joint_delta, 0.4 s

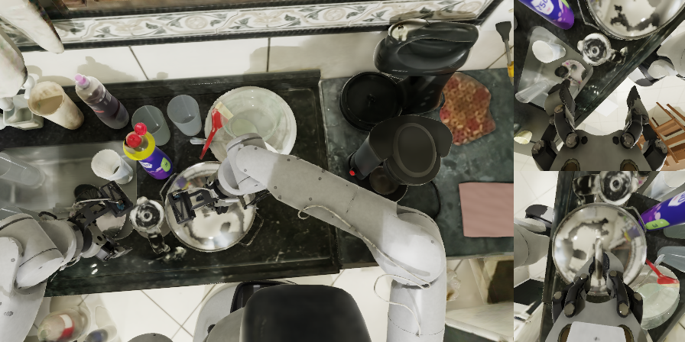R joints 36 -95 -21 -69 25 -47 50, 350 181 176, -20 45 -87, 91 41 0, 13. L joints 40 35 -63 -123 -34 -33 -75, 264 374 232, 20 -19 -96, -71 -70 -1, 93. Camera 221 54 1073, 23 1 -97, 5 -100 0

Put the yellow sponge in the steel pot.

R499502502499500501499487 L514515496499498493511501
